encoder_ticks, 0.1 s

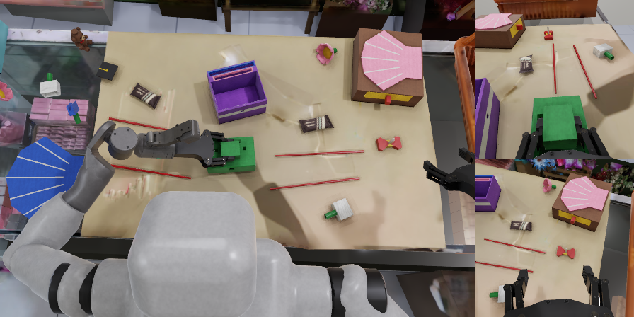R joints -67 45 105 -121 48 60 71, 254 -443 270, 74 29 -60, 35 -94 -2, 72. L joints -15 44 28 -117 -32 27 -51, 333 -10 78, 8 -94 -34, -100 -8 0, 38. Camera 2 -45 1040, 31 1 -95, 2 -100 -1
1283,2557,3240,666,2594,2729,2850,72,1878,2552,2368,722,1682,2356,1467,38

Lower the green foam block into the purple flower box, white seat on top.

1283,2557,3240,666,2594,2729,2850,72,1855,2547,2357,709,1664,2395,1467,25
